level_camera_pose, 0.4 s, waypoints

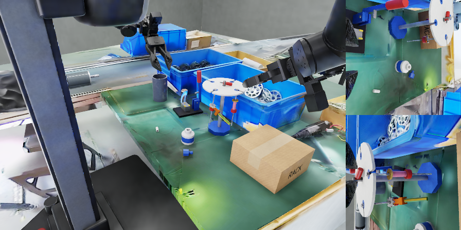R 244 295 708, -44 59 68, -84 0 -54, 15. L -35 340 985, 33 57 -75, -91 0 -41, 34. Camera 523, 0 50 86, 100 0 0
R561574427456559568416500446015 L491585496533557425409500459034

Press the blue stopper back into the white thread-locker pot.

R554572424471546584406501467021 L500580492531569434407505463034
